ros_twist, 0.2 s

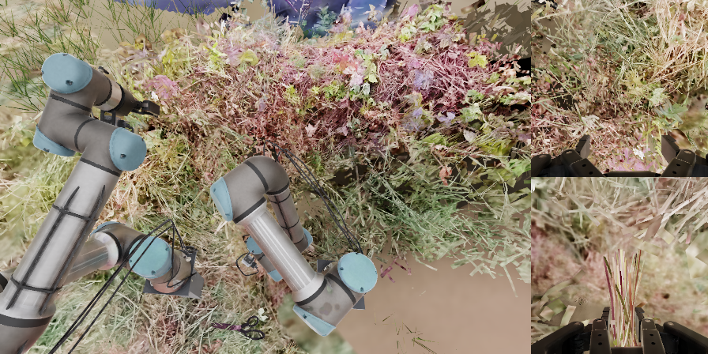R 173 3 414, 20 0 -98, 54 84 11, 32. L 370 365 1103, 48 -2 -87, 1 100 -1, 88. Camera -191 -38 1736, 50 2 -86, 7 -100 1

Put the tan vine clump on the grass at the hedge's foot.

right_twist: {linear: {x: -0.008, y: 0.001, z: -0.026}, angular: {x: 0.00, y: 0.00, z: 0.00}}
right_gripper: {position: 0.000}
left_twist: {linear: {x: 0.000, y: 0.000, z: 0.000}, angular: {x: 0.00, y: 0.00, z: 0.00}}
left_gripper: {position: 0.088}
